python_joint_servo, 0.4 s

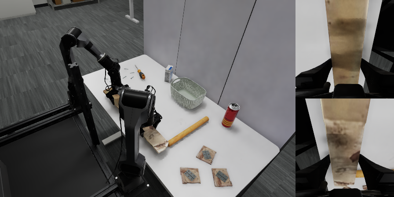R joints 42 95 -45 -3 42 -49, 198 -132 51, 2 1 -100, 100 4 2, 78. L joints -38 90 -38 3 39 52, 189 160 51, 3 -2 -100, -100 -3 -3, 78. Camera -171 -643 840, 43 61 -67, 82 -58 1
right.servo_j([0.733, 1.664, -0.780, -0.054, 0.741, -0.851])
right.gripper.move(0.078)
left.servo_j([-0.662, 1.575, -0.664, 0.047, 0.675, 0.900])
left.gripper.move(0.078)

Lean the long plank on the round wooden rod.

right.servo_j([0.733, 1.626, -0.815, -0.043, 0.834, -0.849])
right.gripper.move(0.066)
left.servo_j([-0.664, 1.537, -0.705, 0.036, 0.780, 0.902])
left.gripper.move(0.066)
